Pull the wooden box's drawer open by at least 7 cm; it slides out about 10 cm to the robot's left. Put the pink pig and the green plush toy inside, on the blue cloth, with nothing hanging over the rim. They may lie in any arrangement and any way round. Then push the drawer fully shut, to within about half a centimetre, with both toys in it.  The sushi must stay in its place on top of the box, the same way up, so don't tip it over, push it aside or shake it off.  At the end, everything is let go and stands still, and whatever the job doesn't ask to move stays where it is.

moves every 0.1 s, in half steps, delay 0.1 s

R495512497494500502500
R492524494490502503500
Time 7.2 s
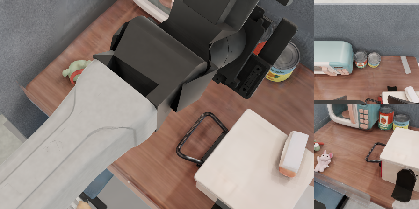C568 R526632320547567557577500436074

R481550484477502508491
R471578477466504511491
R473580474466504513500
R468604465459506517496
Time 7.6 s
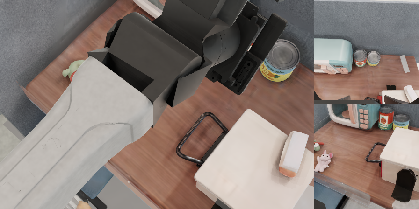C568 R525634320548569555577496436064

R468616457454508520491
R467608461456508520500
R464610458454508520494
R464610456453508518493
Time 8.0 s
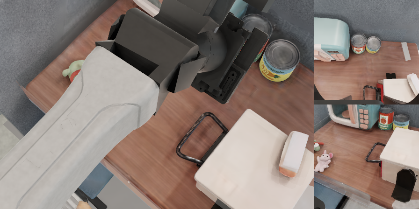C568 R521645318545579542576491436054

R466598457457508517500
R466596455457506517495
R468586459460506515492
R468580459462506514500
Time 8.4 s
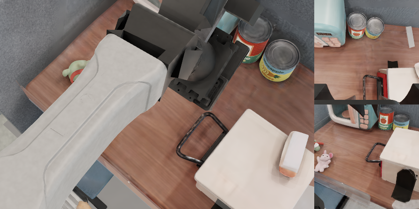C568 R518655314541587528576485436042

R471574460466506513500
R476558465471506510500
R479550466475504509496
R480546470475504509495
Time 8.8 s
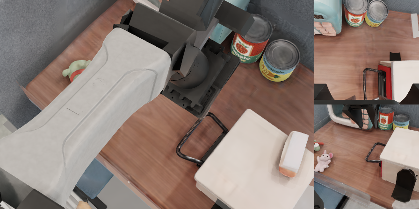C568 R516662312538590519575481437042

R477548469475502509500
R477550469476502510500
R477548469476502510500
R479546468478502510500
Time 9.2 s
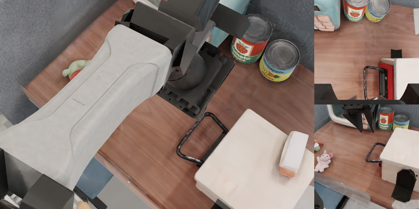C568 R515665311537592514575479437037

R480544470477502508500
R480538470481502507500
R481532474483502507500
R483528474483502507500
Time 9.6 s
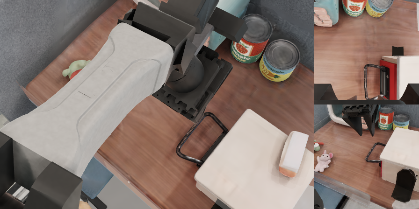C568 R514667310536593511575478438037

R485526475485502506500
R486526477485500506500
R486526477485500506500
R486524479487500505500
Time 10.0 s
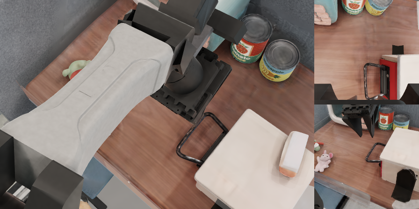C568 R513668310536593509575477438037

R490516484491500504500
R496506493
hold
hold
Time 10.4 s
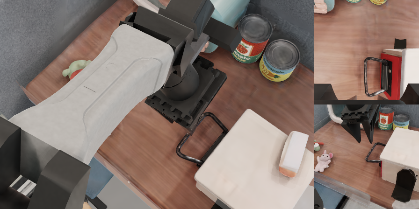C568 R512671307534594504575476439037

hold
R509520504
R518544506
R524562506
R528566511
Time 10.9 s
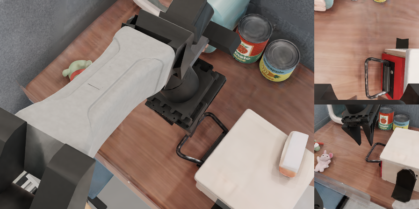C568 R512674307533594502576475439037

R533554516507500496500
R535544522509500496500
R530528521511500495500
R524516519509498496500
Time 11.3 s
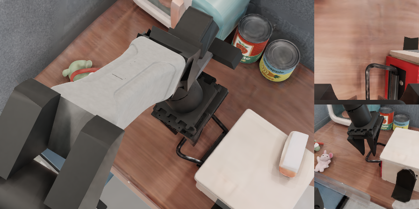C568 R514684306532595500575475439037

R516506514507498496493
R514502513506498498493
R511502510
R510500508
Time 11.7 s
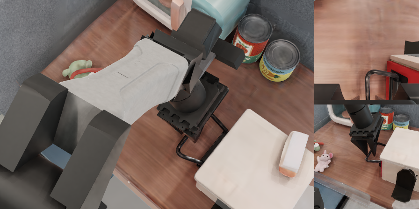C568 R515685308533594502575475438030

R510498508
R508498508
R506498507
R502498506
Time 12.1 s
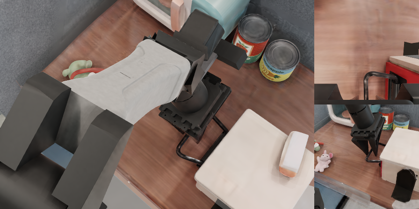C568 R516686308534594503575475438030

R501498504502498499470
R499498504502500499470
R501498504502500499484
R504498499501502498495
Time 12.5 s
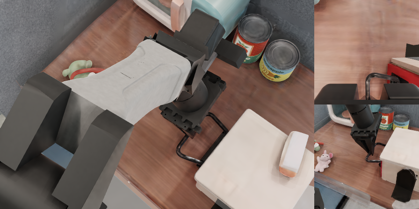C568 R516686308533594504576476439006

R502498499501502498495
R502498499501502498495
R484488517
R465480532
R446476547
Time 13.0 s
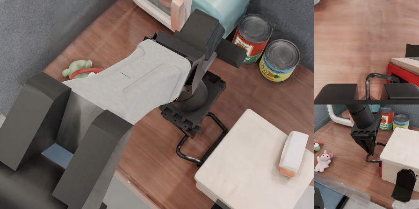C568 R516685309533594504576476440006

R427474562
R438480554502506501495
R438486554502508501495
R438490556502508501495
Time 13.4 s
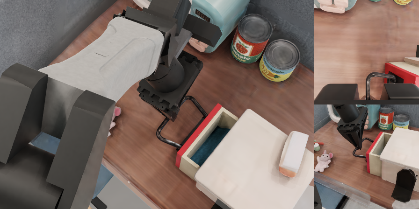C568 R507683316534594504577475441006

R445492552502508499495
R443494552504506501495
R445494552506506500495
R459494542504506501495
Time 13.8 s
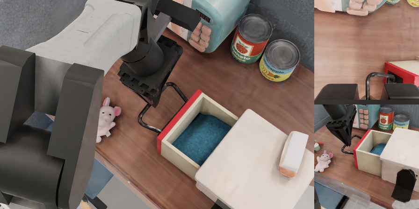C568 R499683323534594502576474441006

R469494533506506500495
R485494521504506501521
R487492520506506500521
R487494520506504500519
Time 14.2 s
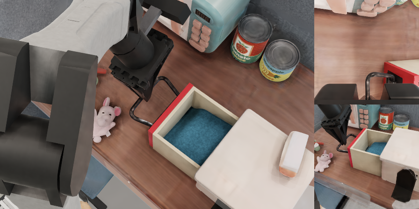C568 R496682326535594502575473440017

R487498512
R488502503
R490500503
R492500502
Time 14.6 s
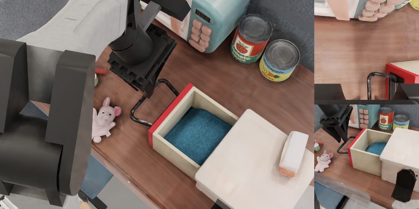C568 R495682327535593504574474438026

R494500500
R489480497
R481458492
R460454504496490509512
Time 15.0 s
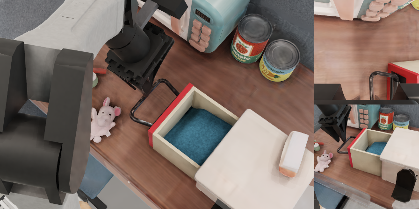C568 R494681328535594504574474438026

R441456513494482516512
R429474521492474525515
R425496522487470530508
R426516517481466532515
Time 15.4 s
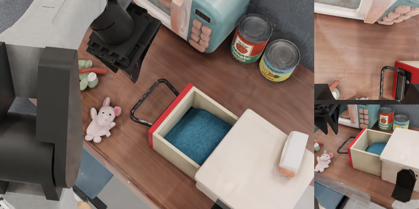C568 R486674333529595507581479445045

R429522514480466532508
R446514508484474525505
R454506508490476523507
R460504506491478521509
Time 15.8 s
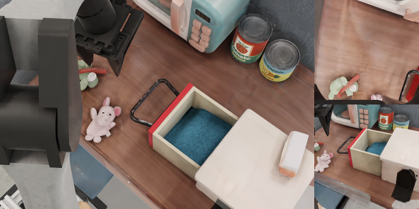C568 R477678337516599503590487458058

R463504508491478519505
R465506507492480517500
R473506501493484512500
R479504497493488512506
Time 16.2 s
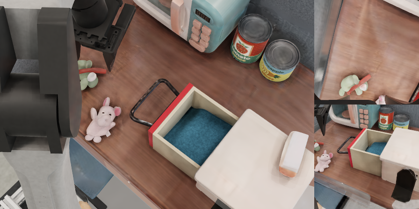C568 R472678340509600501594492465064

R481502499494488510506
R480502503495488512500
R478504504495488512500
R478504504495488512500
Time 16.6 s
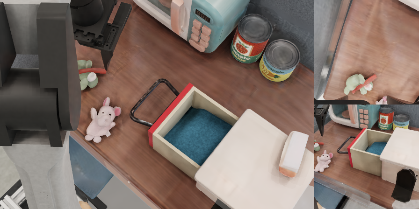C568 R469679341505600500595495469070

R484504500494490510500
R489502497496492507500
R492500494497494505500
R496500493497494503500
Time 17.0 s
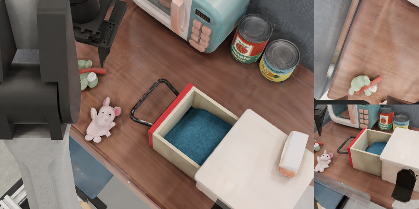C568 R467679342502600499596498472070

R497500495497494503500
R497500495497494503500
R497500497
hold
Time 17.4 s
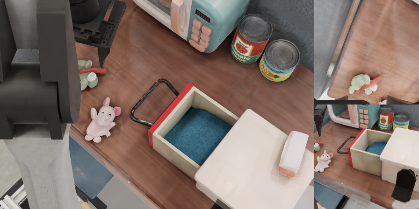C568 R467679342501600498596499474070

hold
hold
hold
hold
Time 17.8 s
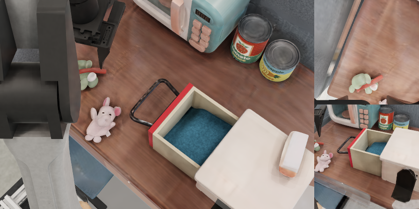C568 R467679342500600497597499475070

R498506499502502499500
R497510495
R496516491500506500500
R495520487500506500500
R495518489500508500500
R494518491502508499500
R495512495504508499500
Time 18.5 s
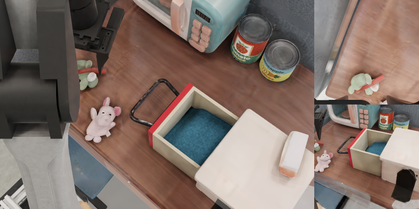C568 R466682340500600495597499474070

R495514497504506499500
R498514499504506499500
R500516500504504501500
R499520498504504499500
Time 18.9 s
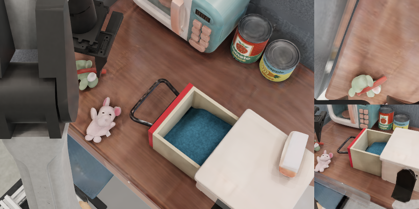C568 R465684339500600495596499473070

R501522498
R501524498
R502522499
R501524498
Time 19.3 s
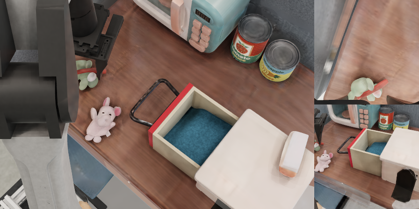C568 R465686339500600496596499473070

R501526498
R501530496
R501530496
R501530496
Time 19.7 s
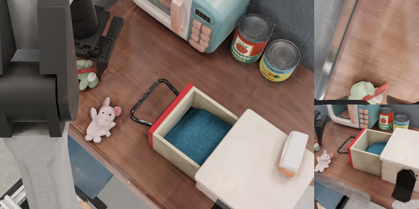C568 R465689340500600497596499473070

R501530496
R501530496
R500530494
R500530494
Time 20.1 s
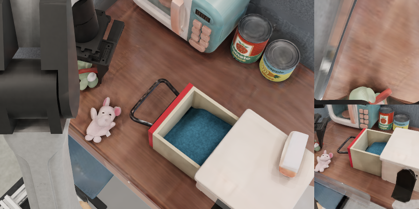C568 R465692340500600497596499473070

R501530496
R501532496
R500500500500500500500
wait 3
R501502502500500500460
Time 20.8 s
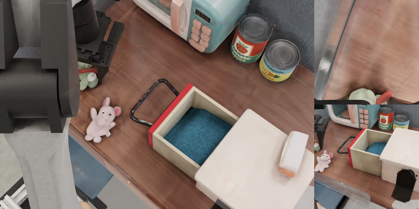C568 R465692340500600497596499473070

R501502502500500500460
R501502502500500500460
R502502499499500498460
R502500499499500498460
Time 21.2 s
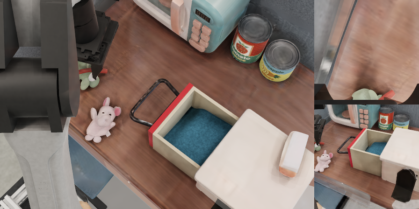C568 R465692340499600497596500473044

R502500499499500498460
R505470497
R507438496499496498490
R520412489498480499490
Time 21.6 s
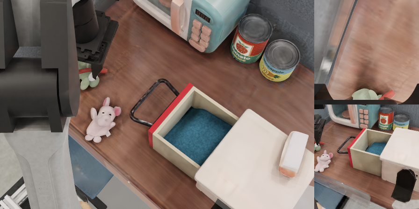C568 R465691340499600496596500473044

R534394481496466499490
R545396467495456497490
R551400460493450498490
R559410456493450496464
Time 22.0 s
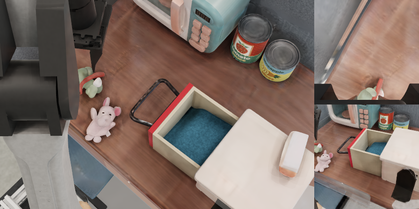C568 R467681339500600494599500489026

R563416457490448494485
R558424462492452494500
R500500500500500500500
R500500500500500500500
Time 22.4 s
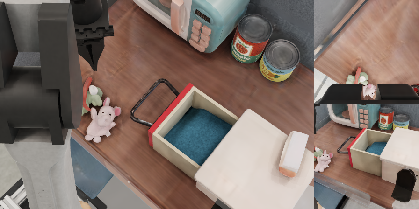C568 R473673335502599489599500511000

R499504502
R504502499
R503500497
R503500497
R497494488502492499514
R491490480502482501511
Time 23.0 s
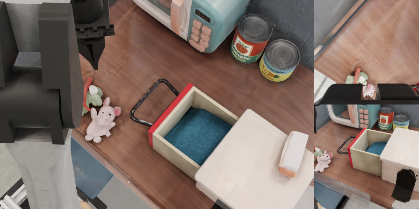C568 R474673335502599489599499511000

R484488469505468503527
R479480466509458504513
R479478475516454504526
R481486482518452506514
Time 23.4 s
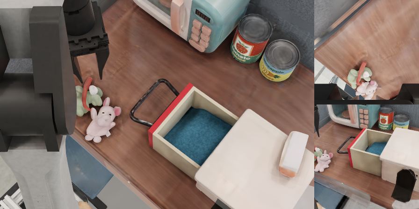C568 R471674330502599487597501525034

R487502491516454506525
R492512494514458507515
R494514502514462507509
R495510505514470505510
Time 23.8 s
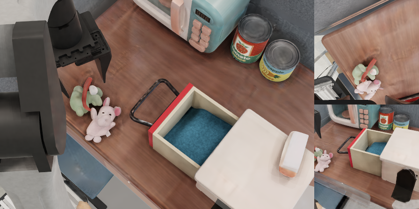C568 R469676326503599490589502546063

R494506510516476504513
R494504510514480505507
R495504505514480505500
R495502505512482505500
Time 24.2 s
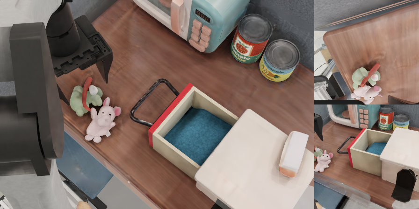C568 R469679326502600492583503556075

R495496503512488505500
R493490506511492503500
R495488505511496503500
R495486503509498504500
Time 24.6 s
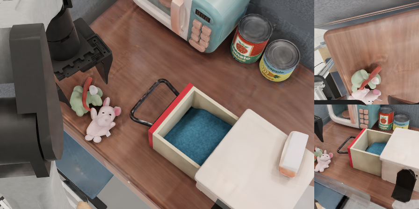C568 R469681326502600493580502560075

R496486501507498504500
R496486499507498502500
R496488499505498503500
R498492499
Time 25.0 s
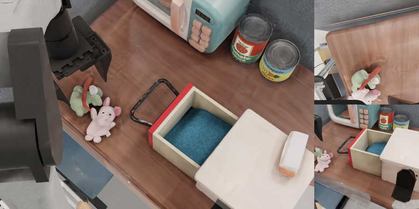C568 R469679327501600496579501561075

hold
hold
hold
R499508498500502500500
